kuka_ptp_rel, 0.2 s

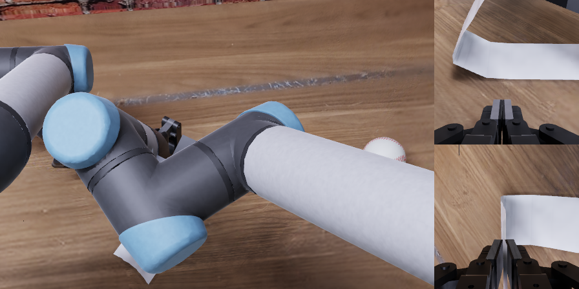R joints -153 -78 113 -138 -115 153, 482 29 170, 37 -29 -88, -69 55 -47, 6. L joints -187 -40 74 -77 -139 145, 592 129 43, -56 -70 -45, -78 63 0, 1. Camera 9 32 888, 57 -9 -81, -16 -99 0

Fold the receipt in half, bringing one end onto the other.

R: PTP_REL {A1 6.31, A2 4.47, A3 3.22, A4 -7.14, A5 -8.56, A6 5.31}
R: GRIP(0.0)
L: PTP_REL {A1 0.89, A2 -0.91, A3 1.53, A4 1.62, A5 0.34, A6 1.66}
L: GRIP(0.0)
